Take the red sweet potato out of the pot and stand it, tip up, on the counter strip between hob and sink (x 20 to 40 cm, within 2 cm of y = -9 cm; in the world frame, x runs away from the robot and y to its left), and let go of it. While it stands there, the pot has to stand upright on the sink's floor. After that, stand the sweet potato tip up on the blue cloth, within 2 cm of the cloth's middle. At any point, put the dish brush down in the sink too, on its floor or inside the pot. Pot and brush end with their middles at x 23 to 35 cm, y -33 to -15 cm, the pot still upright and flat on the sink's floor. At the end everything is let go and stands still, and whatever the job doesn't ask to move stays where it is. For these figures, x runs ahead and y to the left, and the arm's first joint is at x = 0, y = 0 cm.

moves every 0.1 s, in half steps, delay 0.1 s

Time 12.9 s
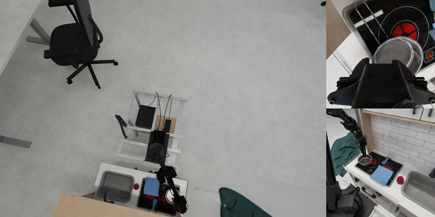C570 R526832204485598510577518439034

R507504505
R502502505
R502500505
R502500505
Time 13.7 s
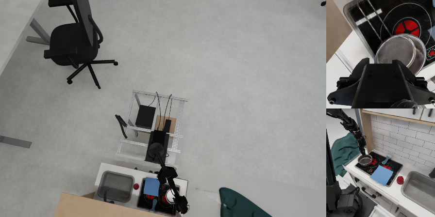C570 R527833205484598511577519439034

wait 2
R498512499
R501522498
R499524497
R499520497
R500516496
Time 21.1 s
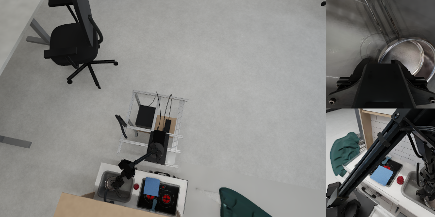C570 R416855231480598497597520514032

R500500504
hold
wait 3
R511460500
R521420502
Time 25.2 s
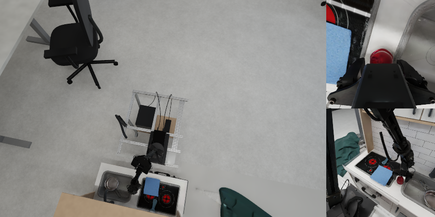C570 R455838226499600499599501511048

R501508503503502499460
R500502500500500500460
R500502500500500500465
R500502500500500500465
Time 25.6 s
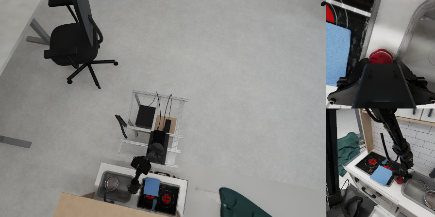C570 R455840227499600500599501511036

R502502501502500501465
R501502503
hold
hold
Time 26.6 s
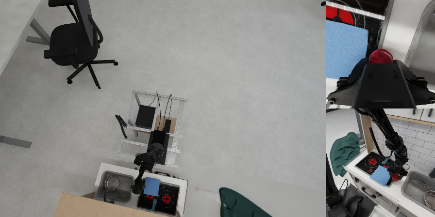C570 R464835227501600501600499502036

R561492494497508501490
R553498494497508501490
R545500495497506501490
R537498494497504501490
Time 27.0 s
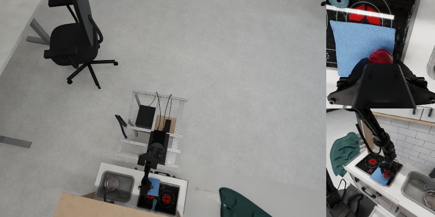C570 R475835227501600502600499493036

R529496493497502501490
R518496494
R511500494
R509506495
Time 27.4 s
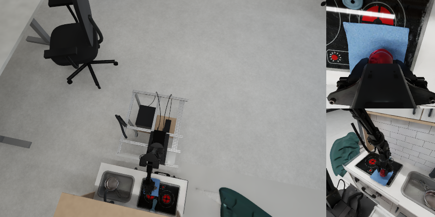C570 R481835227501600502600499490036

R510508498
R510508498
R509510499
R509510499
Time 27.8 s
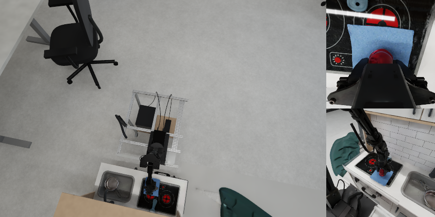C570 R482836226500600500600500490036

R504506500500500500514
R501502498500500500514
R499498497497500501512
hold
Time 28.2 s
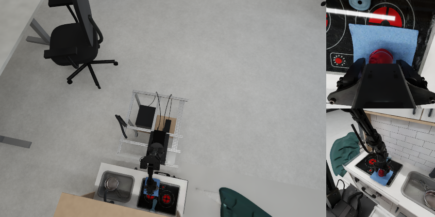C570 R483838226500600501600500491048

hold
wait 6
R505482467500504500500
R512462436500506500500
R514474417498508499500
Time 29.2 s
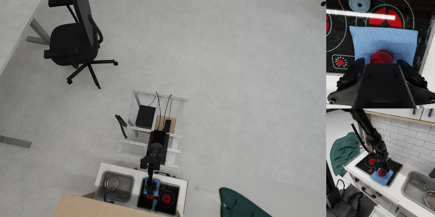C570 R484836224501600501599500487049

R514496417497508501500
R512510431502508501500
R509510454
R508506460502504501495
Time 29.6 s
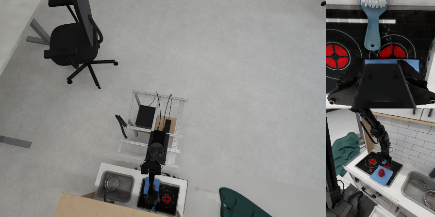C570 R486834209500600499598499481049

R507506464500506500495
R505508467
R505506474503502499500
R503504477
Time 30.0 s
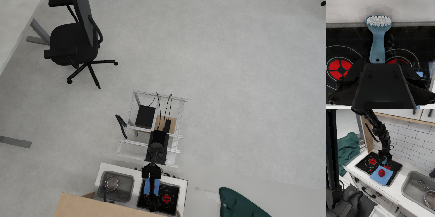C570 R487835202500600499598499478045

R502504479
R503504482502502501500
R505504483
R503502482
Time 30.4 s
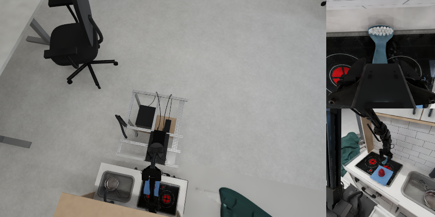C570 R487836199500600499597499477045

R502502486500502500500
R502502490
R502500494
hold
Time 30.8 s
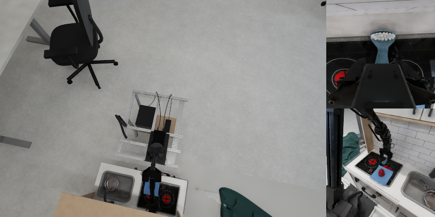C570 R488836197500600499597499476045

hold
R500512496
R498522495
R497526497
R497524497
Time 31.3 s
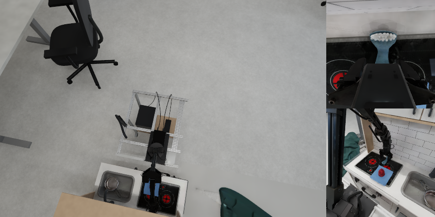C570 R488839197500600501597500476045

R497516497
R496512494
R496514494
R495516496
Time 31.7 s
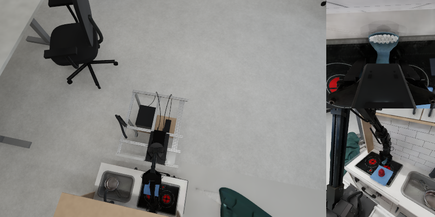C570 R488842197500600501597500476045

R496514494
R496508494500498500460
R498506495500498500460
R498504499500500500471
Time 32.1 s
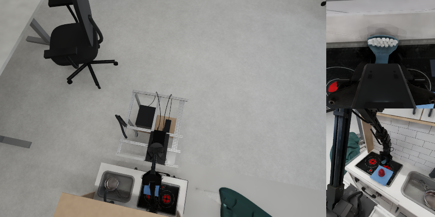C570 R488843196500600500597500476028

R497504501500500500476
R498504499500498500476
R498506499500498500476
R498504499
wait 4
R480476511500494500490
R464452524500490500490
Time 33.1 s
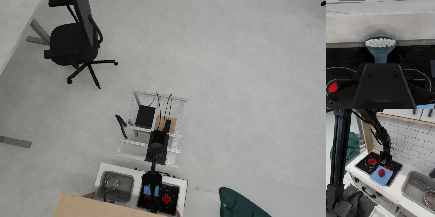C570 R488843196500600500597500478026

R444458530500484500490
R430470531498480499490
R429482535500480500490
R428488537500482500490
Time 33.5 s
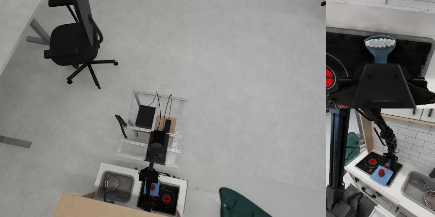C570 R477840202500600501600500493026

R428490532498482499490
R428490532498482499490
R450488524500490500490
R451488523497490501490
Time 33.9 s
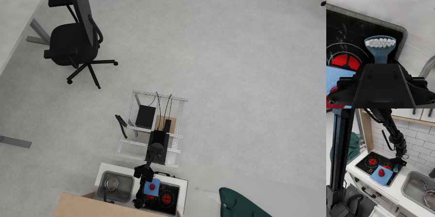C570 R464840208501600502600499508026

R442490529498480499490
R434490533500480500490
R449490524498494499490
R450490524498492499490
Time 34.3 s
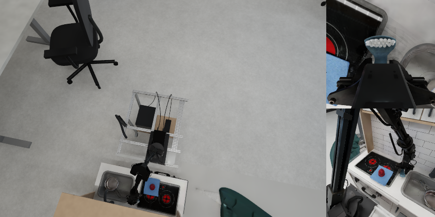C570 R453841213501600502598499522026

R440490529500480500490
R432490532499480502490
R449490522497492501490
R451498518498488499490
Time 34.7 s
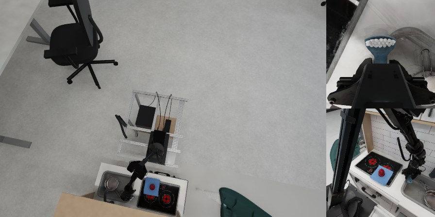C570 R443840218500600501594499534026

R441508525500476500490
R441510525500480500490
R459528519
R476544511
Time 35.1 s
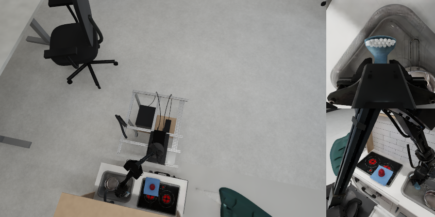C570 R433843223500600501588499548026

R487546505
R492538503
R493522501
R494514498
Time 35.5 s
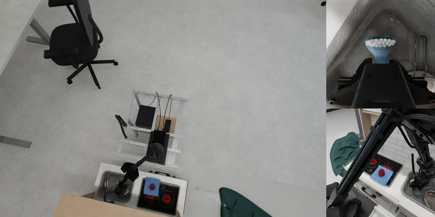C570 R431853224501600502588498548026

R495512496
R497512497
R498508495
R496506494
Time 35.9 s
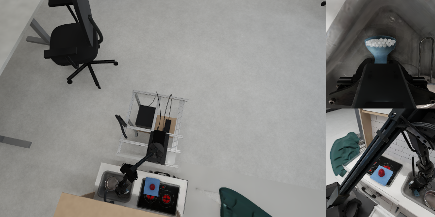C570 R430857225501600503588498548026

R496504494
R497506497
R497502497
R499500497498500499514
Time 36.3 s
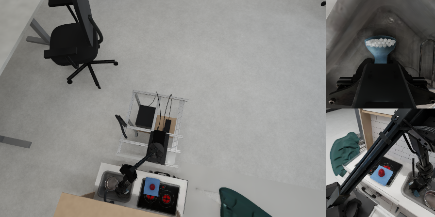C570 R430859224500600502588499548026

R499498497498500499511
R499498497498500499508
hold
hold
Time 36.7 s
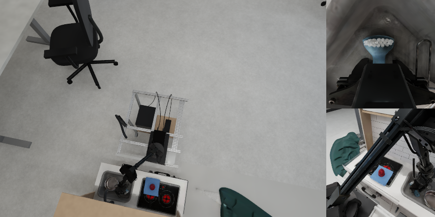C570 R429859224499600500587501549035

R504498500
hold
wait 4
R502464501
R503426503
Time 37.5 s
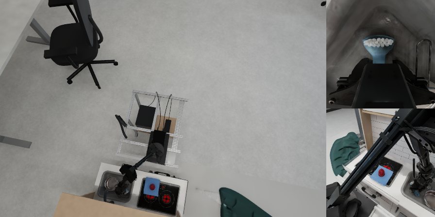C570 R429859224500600500587500549035

R505400509499500502510
R499384508498500506510
R500404511498500504513
R498426510497500503508
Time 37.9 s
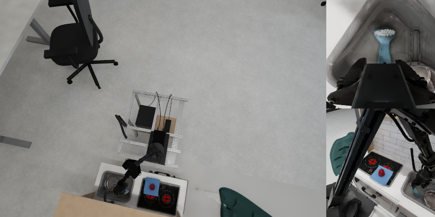C570 R431842225501600501588499548046

R496460509
R495482507
R498492506
R500494504
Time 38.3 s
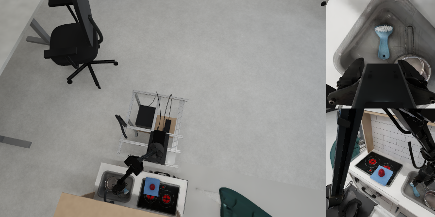C570 R431836226500600500588500548051

R498492504
R499494502
R500496500
hold
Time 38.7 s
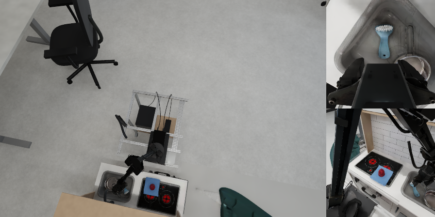C570 R431835226500600500588500548051

hold
hold
hold
hold
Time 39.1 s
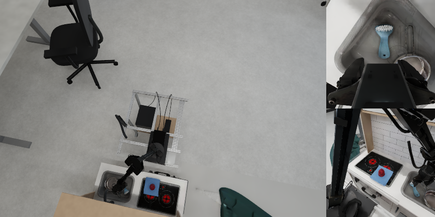C570 R431835226500600500588500548051

hold
hold
hold
hold
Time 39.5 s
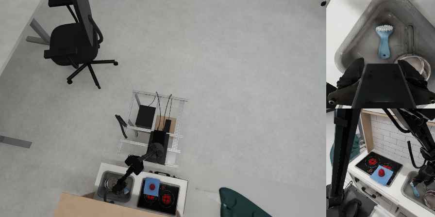C570 R431835226500600500588500548051

hold
hold
hold
hold
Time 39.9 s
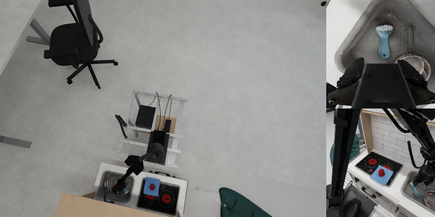C570 R431835226500600500588500548051

done
